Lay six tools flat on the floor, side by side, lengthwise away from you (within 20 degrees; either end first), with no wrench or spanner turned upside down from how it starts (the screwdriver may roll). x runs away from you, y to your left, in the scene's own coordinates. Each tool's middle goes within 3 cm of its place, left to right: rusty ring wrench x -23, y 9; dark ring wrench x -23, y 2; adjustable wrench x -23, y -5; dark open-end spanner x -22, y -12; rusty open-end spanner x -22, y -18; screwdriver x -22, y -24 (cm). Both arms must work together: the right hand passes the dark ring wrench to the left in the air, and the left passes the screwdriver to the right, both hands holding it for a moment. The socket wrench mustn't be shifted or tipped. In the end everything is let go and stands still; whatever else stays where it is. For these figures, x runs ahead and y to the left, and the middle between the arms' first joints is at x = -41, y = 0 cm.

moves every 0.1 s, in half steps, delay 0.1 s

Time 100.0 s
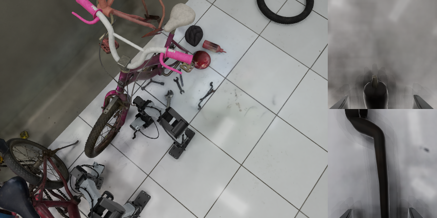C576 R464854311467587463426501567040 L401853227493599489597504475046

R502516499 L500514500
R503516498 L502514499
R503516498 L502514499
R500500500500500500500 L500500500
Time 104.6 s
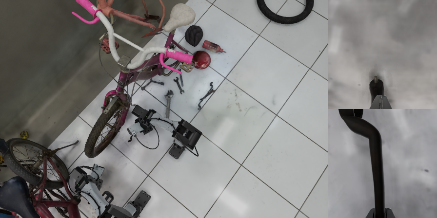C576 R463843302460588473443499582007 L401842225486598486595510471000

R495488496500502507494 L511506498
R495488496500502507494 L511506498
R486488475500516507494 L505508490489500498540
R479490454497530507494 L498512482479500497540
R480496437493544500494 L491514475472498497527
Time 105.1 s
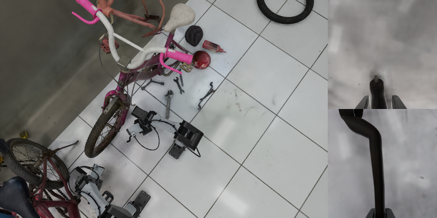C576 R460842300455586476444494583007 L401842224486598484595509471028

R482502440490554495494 L483510478468498499505
R482506447491560494493 L476504482469498504500
R482506454493564493494 L476502482470496505500
R482504457494566494493 L478504481469496504500
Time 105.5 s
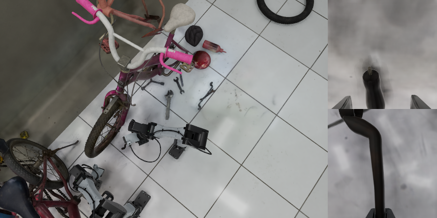C576 R456841287450585482459495591007 L400845220489594469595501470043

R479504461495568496494 L475502480467496505500
R476502463496570498494 L481500489477496505500
R472504468498570497494 L488498496488498508500
R463498469497570499494 L491494501494498506500
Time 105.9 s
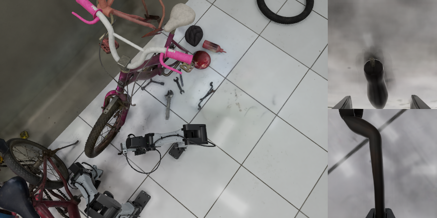C576 R454842276451587492482498598007 L397847216490589456596497472043

R450484468499570506493 L495494503496500505500
R451480465500568507494 L496496505
R453482464500568507493 L496496505
R452484462499568510494 L498496504
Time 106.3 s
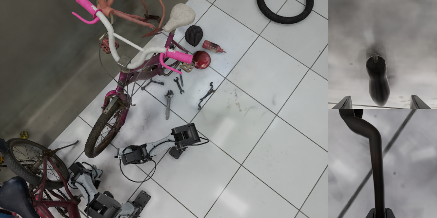C576 R450843267453588503505499600007 L397846216489589455596498472043

R450484461500566512494
R452486460500564512494
R451488458500564514494
R454502463500558514494
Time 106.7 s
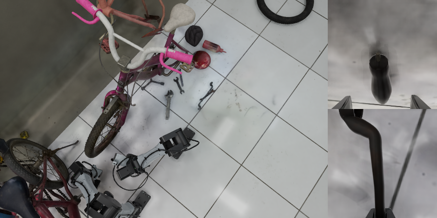C576 R445843258457589516531498595007 L396846217488588454596499472043

R460512471500550514494
R469514485503540512493
R476516496505528511493
R478516503505520511493
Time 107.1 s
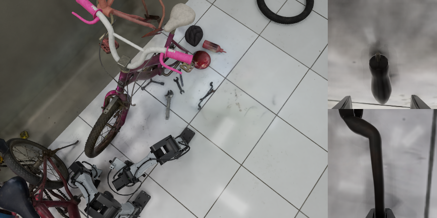C576 R441846250460588526553499585007 L396846217488588454596499472043

R480516506504514509493
R482514505505510508493
R484514505507506507493
R484516505507506507493
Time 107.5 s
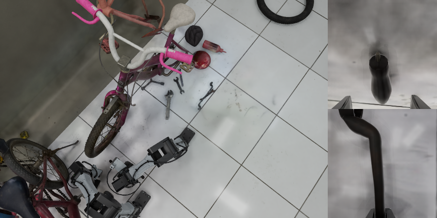C576 R440849250460588527557501582007 L396846217488588454596499472043

R488512508508504505493
R492514510508504505493
R492516510508504505493
R493514512509504503493
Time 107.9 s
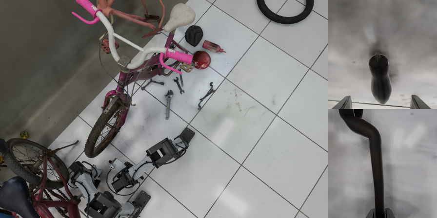C576 R438851249459587526558503581007 L396846217488588454596499472043

R498514516510504501493
R498510516510504501493
R497508514509504503493
R497508514509504503493
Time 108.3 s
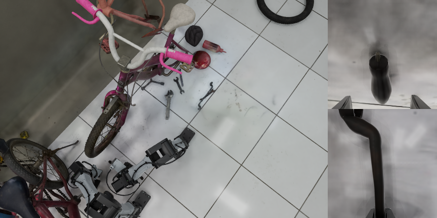C576 R438851249459587527558503581007 L396846217488588454596499472043

R498508516508504502493
R499506513508502502493
R498504508
R499502506
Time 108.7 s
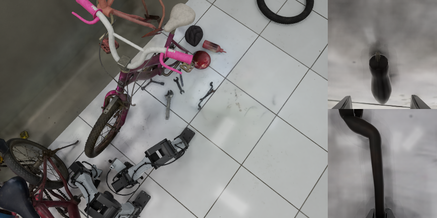C576 R438852250458586530559501581007 L396846217488588454596499472043

R501502504
hold
hold
hold
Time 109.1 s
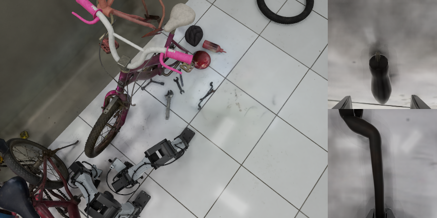C576 R438852251458585531559500580007 L396846217488588454596499472043

hold
R502502499 L498510497
R503504501499500498494 L497518492500498500500
R506506501499498496494 L497526488
R506506501 L501530483
R506508501 L505534475498496497500
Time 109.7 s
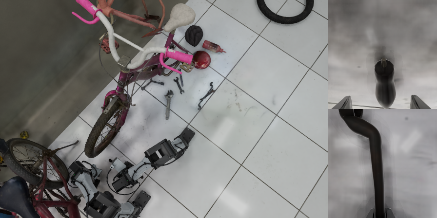C576 R438853251458585531559500580007 L395847218487588455596500472043

R507508500498498494494 L508538468497496495500
R504506499 L509530470497496495500
R503506498 L510526472496498493500
R506508498498498494494 L510524475497498495500
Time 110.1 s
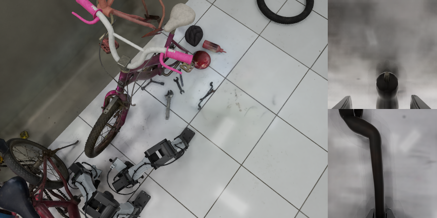C576 R438853251459586531559499580007 L395851216487588455596500473043

R506508498498498494494 L509528473497498495500
R506510498498498494494 L510528472497498495500
R506510498498498494494 L510528472497500495500
R506510498498498494494 L510526472497500495500
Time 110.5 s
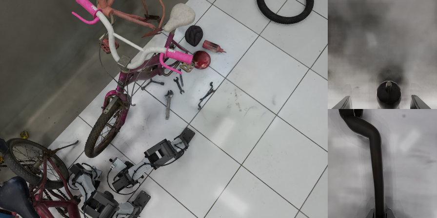C576 R439854251459586532559499580007 L394853215487589455596501474043

R506510498498498494494 L511522473494500494500
R506508498497498495494 L512516475494498494500
R505508497497498495494 L512514478495498496500
R505506497497498495494 L510510479
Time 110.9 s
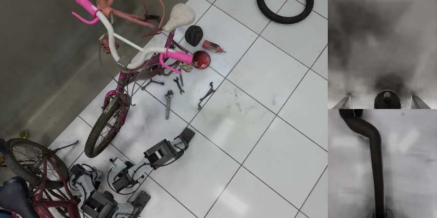C576 R439854251460586532559498580007 L394855214488589455596500473043

R502504496 L510510479
R501504497 L510510479
L508508483
L508508487
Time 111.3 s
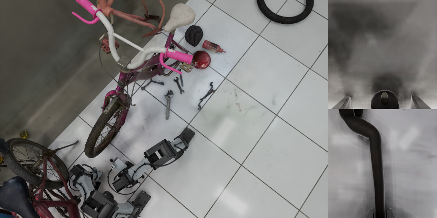C576 R439855251461587531559498581007 L394856213488588454596500474043

L511508491
L511508495
L511508495
L511508498503498493500
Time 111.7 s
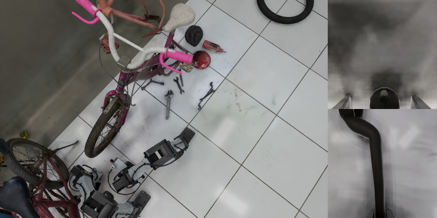C576 R440855251461587530558498581007 L394856212487587453596500473043

L511508498503498493500
L509508499
L509508499
L509508499
L509508499504498495460
L510508501504498495460
L509508503504500495480
L510506505504500495481
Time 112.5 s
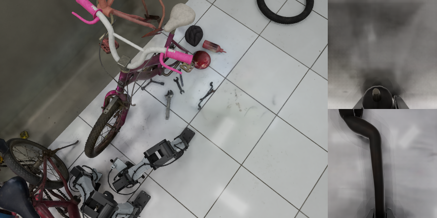C576 R440855251461587530558498581007 L394856211487587452596500474019

L510506505504500495481
L510506505504498495490
L509508506505498497490
L509508506505498497490
L510508505505500497490
L510506505504500495490
L510506505504498495490
L510506505504498495490
L509508506505498497490
L509508506
L509506503
R500498500500500500540 L511484510504498495490
R500498500500500500540 L513462513504498495490
R501500502500500500532 L511444528
R504502502502500499508 L493428548508500509490
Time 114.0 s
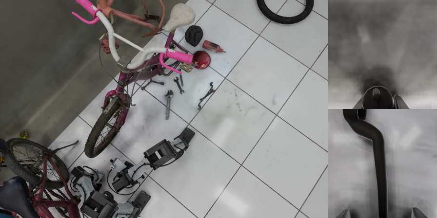C576 R439855250461587530558499581045 L397855210492587451596494474019

R504492502 L487420564514496517490
R504480502 L496422567517492515490
R500468500 L515432559522486512490
R494456499 L526440555527482509490
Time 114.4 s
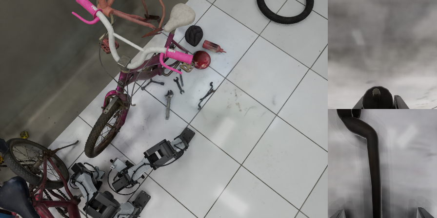C576 R440854251463587531558496581052 L402847215498588452596489476019

R492442495497500507500 L538446551530478506490
R490432495495500508500 L544452550532476505490
R492428495492498510500 L552458547532472501490
R497430499490496511500 L561464542531470496490
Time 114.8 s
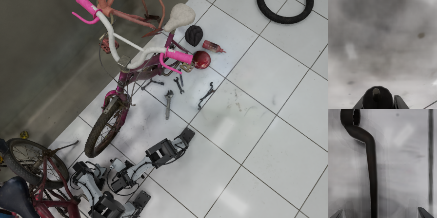C576 R440849251464588532558495581052 L409842220503593463598491484019

R512440507487488509500 L566470538527468490490
R524450515482482509500 L568472542526466488490
R542470525479478504500 L567472544522464486490
R548482526478476500500 L570474545520462482490
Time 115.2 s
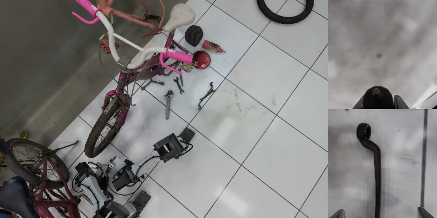C576 R441839252456587524554504584052 L419839224515596476599484498019

R550488522477474498500 L569474548519460478490
R550490518477474498500 L569476551518458476490
R550490515477476498500 L569476555520458475490
R551490512479476497500 L570474557520458475490
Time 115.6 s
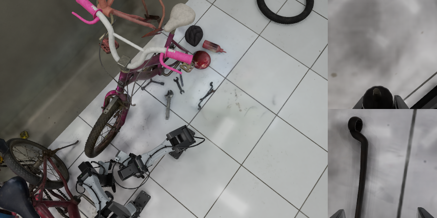C576 R447835256453587512546513588052 L428838229529595485595473513019

R551490512481480496500 L570474557519460474490
R551488509481482496500 L569472558519460474490
R554490510483484492500 L567474562519460474490
R556492509485486491500 L563474564519462474490
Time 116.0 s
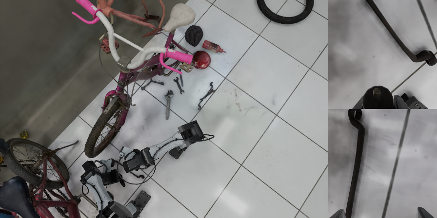C576 R454831260451587500538522590052 L440837237546589501585456530019

R555490507486488493500 L563472567517462472490
R555490507486490493500 L562470565516464470490
R555490507486492493500 L560466566516466470490
R553492508486494493500 L560464566515466469490
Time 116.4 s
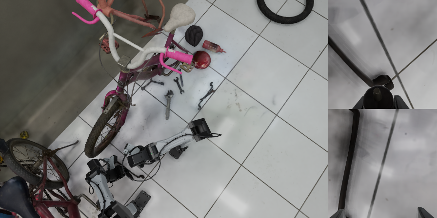C576 R461827262454588493535525590052 L449836245556581516571443541019

R552492507487494492500 L558460567514468467490
R552492507487494492500 L558458567511470466490
R551490505487494492500 L557456565510470465490
R551486505487494494500 L556456564509472463490
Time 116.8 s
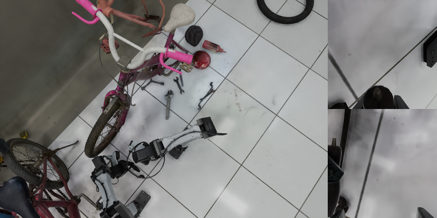C576 R469824265457590490535527590052 L456834255563571530556431545019

R544486502487494494500 L554456558508474464490
R536486500488494496500 L549456549506476465490
R529488498488494496500 L543456541504480469490
R518488495490496499500 L531462525499486477490
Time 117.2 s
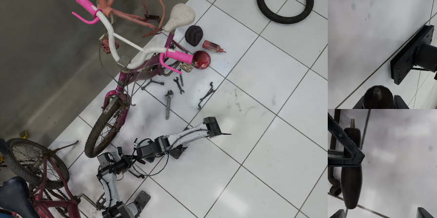C576 R476822267460591487536528589052 L462832264568560542540421546019

R514486493488496500500 L529464522500490481490
R513486494490496499500 L524468522503492483490
R513484494491496501500 L524468522506492487490
R512482492489496502500 L524470518503494486490
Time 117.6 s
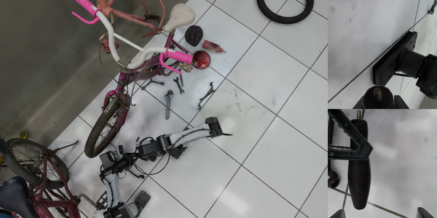C576 R478821268462591486536529589052 L465831267570554547531418548019

R513484494489496502500 L523468516503494486490
R511484495489498502500 L522470519504494488490
R510484493491496501500 L524468518505496490490
R506486491492496503500 L519470511502498492490
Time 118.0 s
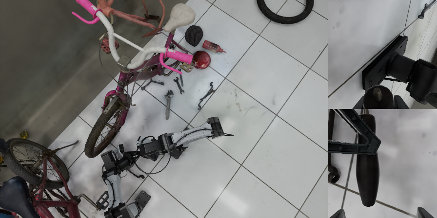C576 R480820269462591484536530589052 L467830270570550551525416548019

R503488491492498503500 L514472507501500494490
R502490492492498503500 L512474507
R502492492492498503500 L512474507506502498490
R502492492492498503500 L512474507506502498490
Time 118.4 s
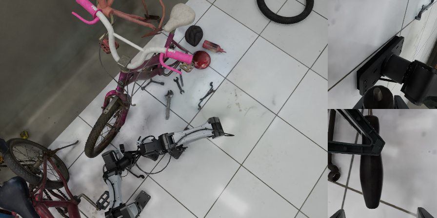C576 R481820269462591484535530589052 L468830270571549551522416550019

R502492492492498503500 L510474505506502498490
R502494492494498502500 L508478505506502498490
R501496494 L503486505
L502492506
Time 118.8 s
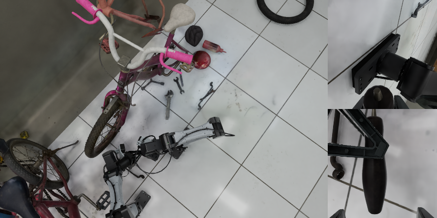C576 R481819268461590481534533588052 L469828270571548551521416549019

L499494506
L499494506
L498496504
L498496504
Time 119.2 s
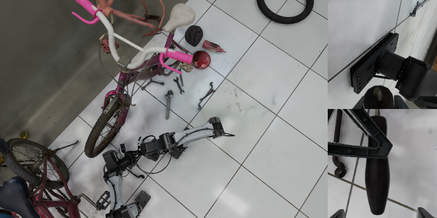C576 R481819268461590480534534588052 L469827270572547551521415549019

L498496504
L498496504
L498496504
L498496504
L498496504
L498498501
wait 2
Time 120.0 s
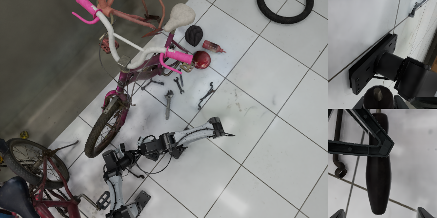C576 R481819268461590480534534588052 L469827271572547552521415548019

hold
R493510497
R487518494
R483526492501502497500
R488538493501502494500
R496548493502502492500
R499550496502502489500
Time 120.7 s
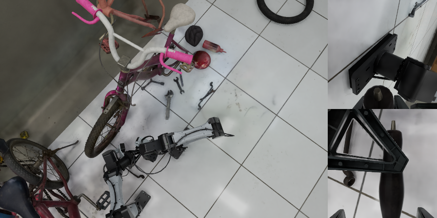C576 R477818267457588479532537587053 L469827271572547552521415548019

R502548496502502489500
R505540497502502492500
R508540497502502492500
R505540497502500492500
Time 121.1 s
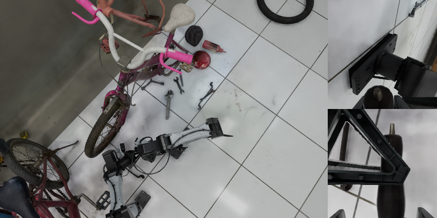C576 R475822266458588479533536587053 L469827271572547552521415548019

R504542495502500492500
R507542496503500491500
R509538496503500491500
R511532498502500492500
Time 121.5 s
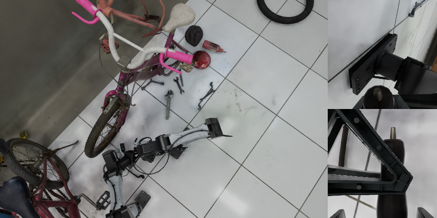C576 R474823266458588479533536587053 L469826271572547552521415548019

R512528500502500492500
R512528500502500492500
R512528500502500492500
R512528500502500492500
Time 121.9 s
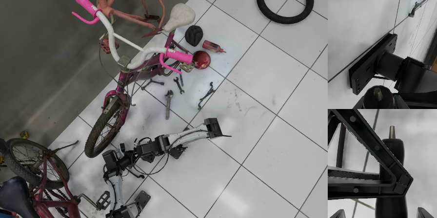C576 R474825266459589480534536587053 L469826271572547552522415548019

R509522499503500493460
R505512497501500497460
R502506499502500499468
R501502497500500500478
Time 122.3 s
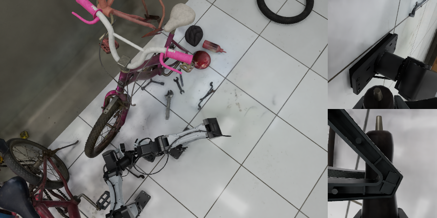C576 R476827266462590481535534587023 L469827271571547552522415548019

R501502497500500500478
R501502497500500500478
hold
hold
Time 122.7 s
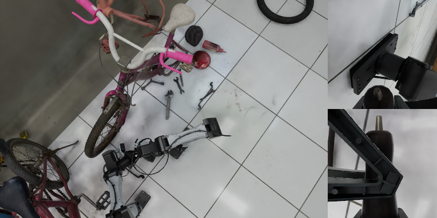C576 R475828266461590481535533587022 L469827271571547552522415548019

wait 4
L501500502499500498526
L501500502499500498526
L500500500500500500520
R498496501
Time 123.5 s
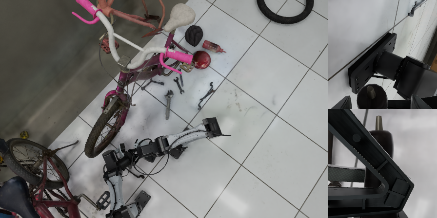C576 R476828266462591482535533588022 L469826271572547552521415548044

R498496501
R498496501
R498496501
R498496501
R498496501 L485494491
R498496501 L471486481
R507504522503502498490 L459476477
R517512544507506496490 L455466482510502505500
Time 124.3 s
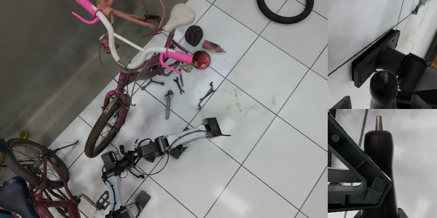C576 R476828266462591482536533588022 L467826268572548550519417553044

R525520560510508493490 L461466487507504514500
R530526564513506494490 L468470492504504524500
R532530563513504491490 L478482500495502532495
R533530565513504491490 L482492502488500536495
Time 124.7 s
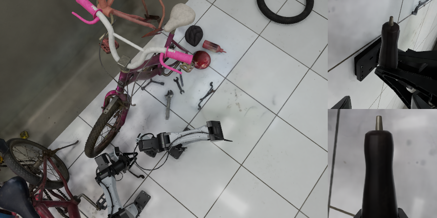C576 R479831275464592488543528586022 L462821265570552549524418552043

R531530566513504491490 L485500503480496539500
R533530565515502490490 L491504501475494538500
R534530564515500490490 L491504501469490537500
R534532564515500490490 L487504502469488537500
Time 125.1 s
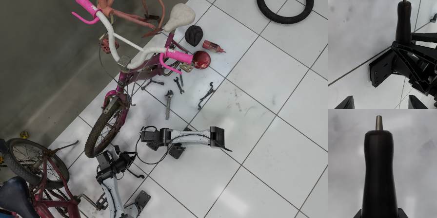C576 R483834286467594496549520584022 L462819266560567544539427557040

R534532564514500488490 L485506503469488537500
R536532562514500488490 L484506501469486537500
R534530564514500488490 L484506501467486538500
R534530564514500488490 L482508502467484538500
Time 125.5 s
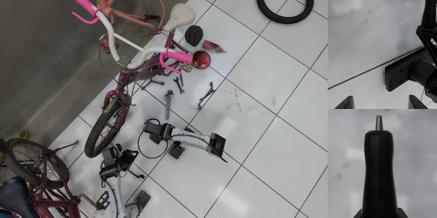C576 R487838295471596503554514583022 L462818266548579537548441565040

R533530565515500490490 L479512504465484537500
R534534564516500487490 L478512503465482537500
R532544553513498487490 L479512504467482538500
R529550541510496486490 L478510503471484536500
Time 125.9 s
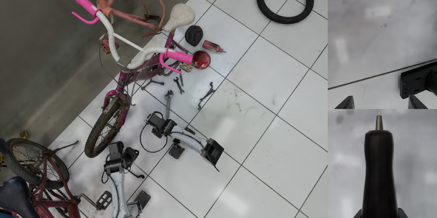C576 R491842307474596511559507580022 L463817267532592524554462575040

R526546526507496488490 L478510503476484530500
R523542516505496490490 L478510503479486526500
R517538511505498492490 L481508500481488522500
R514534507503500493490 L484508501484490520500
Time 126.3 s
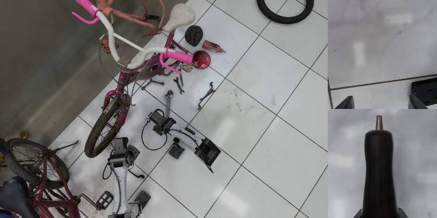C576 R493848311476596514558503581022 L462817268520597515555476580040

R517532503502500492490 L486508500486490519500
R515528505503502493490 L487508499487492516500
R515526505501502494490 L488506500487492516500
R515520505501502494490 L488508500489494512500
